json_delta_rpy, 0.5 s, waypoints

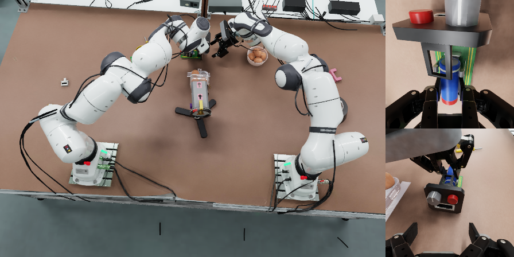R 680 -55 40, -12 74 -66, 99 15 0, 88. L 671 88 40, 28 23 -93, -96 2 -28, 30. Camera -302 10 1276, 36 1 -93, 6 -100 1

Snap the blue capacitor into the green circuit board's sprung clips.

{"right": {"position": {"x": -1.0, "y": -0.7, "z": 0.1}, "rotation": {"roll": 0.2, "pitch": 0.3, "yaw": -0.2}}, "left": {"position": {"x": -1.3, "y": 0.3, "z": -0.5}, "grip": 0.50}}
